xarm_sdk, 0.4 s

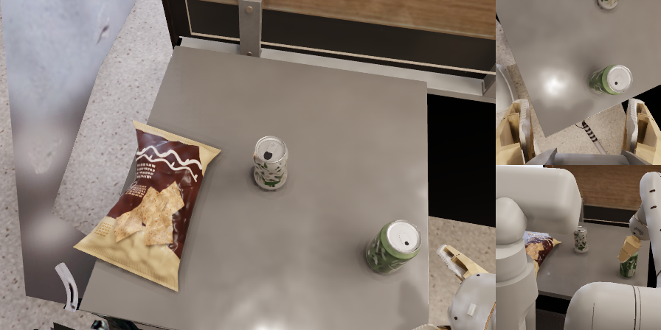R 446 -225 191, 33 29 -90, 89 -41 20, 121. Camera 316 -17 751, 46 7 -88, 14 -99 0
arm.set_servo_cartesian([446.1, -224.6, 190.9, 167.5, -23.1, 70.6])
arm.set_gripper_position(629)

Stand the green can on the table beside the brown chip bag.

arm.set_servo_cartesian([508.4, -261.9, 147.4, 177.7, -38.0, 47.5])
arm.set_gripper_position(594)
